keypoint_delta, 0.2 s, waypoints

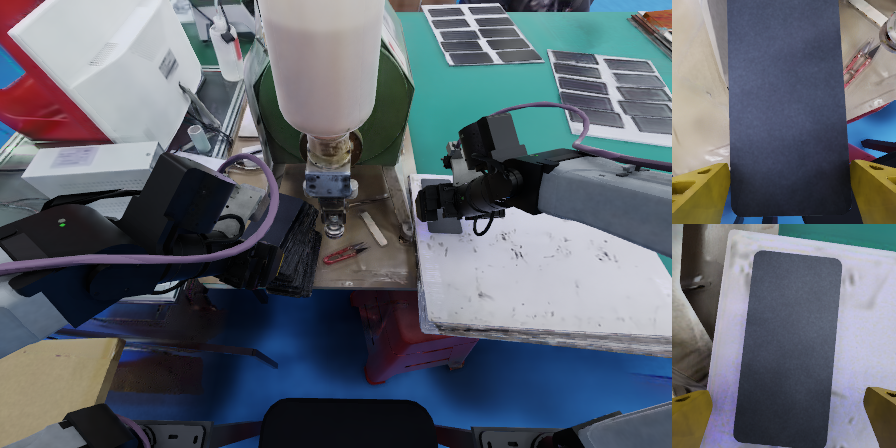R 224 471 345, -3 88 48, 100 -2 9, 90. L -140 409 214, 23 85 47, 92 -3 -39, 71. Camera 561, -1 84 54, 100 1 0

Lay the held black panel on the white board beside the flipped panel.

R505457470476492491480494526 L492484487499498500513498500
